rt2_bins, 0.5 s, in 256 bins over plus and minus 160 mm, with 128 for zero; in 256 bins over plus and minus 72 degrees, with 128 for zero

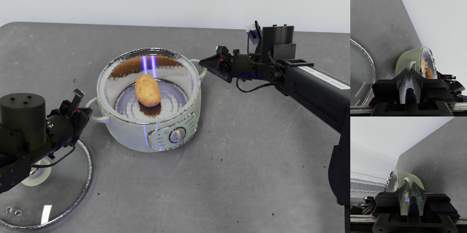R 589 -81 121, 41 83 -37, 27 -50 -83, 13. L 420 177 121, 81 -24 -53, 35 -52 78, 13. Camera 75 -35 606, 58 3 -81, 5 -100 0

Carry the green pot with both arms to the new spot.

0 128 127 121 129 128 127 155 129 128 122 128 127 128 155
